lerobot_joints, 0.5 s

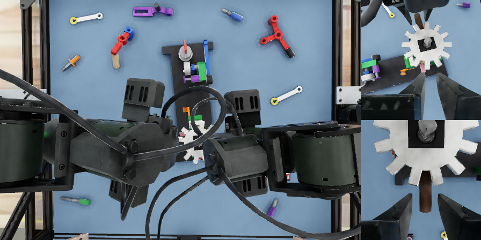R joints 7 103 100 -74 0 3, -47 -86 212, -2 24 -97, 99 10 0, 28. L joints -5 101 110 -69 2 5, -42 45 286, -9 -50 -86, -99 17 1, 13. Camera 4 2 697, -2 3 -100, 0 -100 -3
{"right_j1.pos": 7.3, "right_j2.pos": 102.6, "right_j3.pos": 100.1, "right_j4.pos": -74.2, "right_j5.pos": 0.2, "right_j6.pos": 2.6, "right_grip.pos": 34, "left_j1.pos": -4.6, "left_j2.pos": 101.0, "left_j3.pos": 109.7, "left_j4.pos": -69.3, "left_j5.pos": 2.5, "left_j6.pos": 4.5, "left_grip.pos": 16}

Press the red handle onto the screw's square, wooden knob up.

{"right_j1.pos": 7.3, "right_j2.pos": 103.1, "right_j3.pos": 110.4, "right_j4.pos": -83.9, "right_j5.pos": 0.1, "right_j6.pos": 2.5, "right_grip.pos": 35, "left_j1.pos": -4.6, "left_j2.pos": 101.0, "left_j3.pos": 109.7, "left_j4.pos": -69.3, "left_j5.pos": 2.5, "left_j6.pos": 4.5, "left_grip.pos": 15}
